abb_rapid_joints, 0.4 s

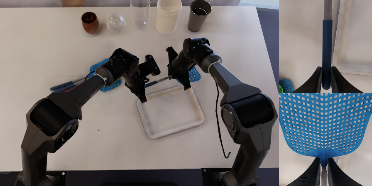R joints 20 115 -85 12 58 79, 388 -140 78, 7 18 -98, -92 -37 -14, 9. L joints -39 120 -95 -8 60 32, 338 -11 77, 5 -17 -98, -93 -37 2, 13. Camera 2 -7 858, 38 -1 -93, -1 -100 0
T_ROB_R: MoveAbsJ [19.8,115.3,-84.9,11.8,58.1,79.5], vmax, fine, tool0;
T_ROB_R: g_MoveTo 8.6;
T_ROB_L: MoveAbsJ [-39.4,120.1,-95.4,-7.9,60.3,32.3], vmax, fine, tool0;
T_ROB_L: g_MoveTo 13.4;

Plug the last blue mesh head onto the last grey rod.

T_ROB_R: MoveAbsJ [20.7,115.3,-84.8,12.0,57.9,80.0], vmax, fine, tool0;
T_ROB_R: g_MoveTo 26.2;
T_ROB_L: MoveAbsJ [-39.6,119.9,-95.8,-8.0,59.0,32.3], vmax, fine, tool0;
T_ROB_L: g_MoveTo 0.0;
